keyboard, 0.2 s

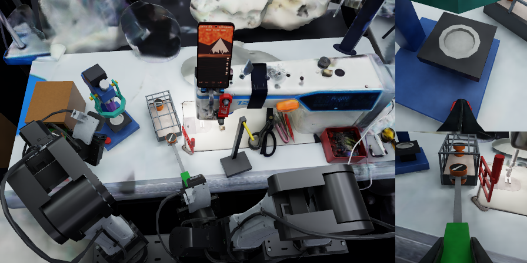R -23 761 255, -33 29 90, 94 -2 35, 21. L -267 769 393, 35 64 68, 89 -1 -45, 0. Camera 826, 0 88 47, 100 0 0

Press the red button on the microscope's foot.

R> a8 r12 s11 k1 q3 x21
